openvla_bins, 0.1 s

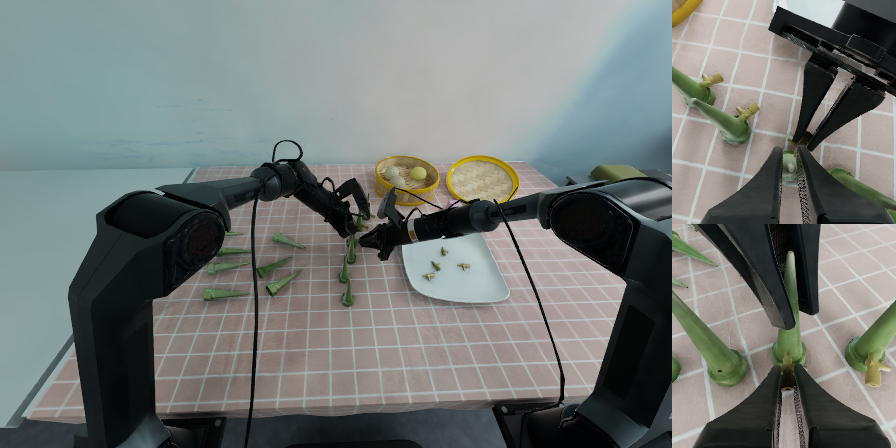R 79 47 624, -76 22 61, 34 -67 66, 7. L 45 7 602, 59 46 66, 21 70 -68, 9. Camera 515, 0 -69 -72

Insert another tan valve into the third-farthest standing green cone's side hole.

128 128 128 128 128 128 0 128 128 128 128 128 128 0
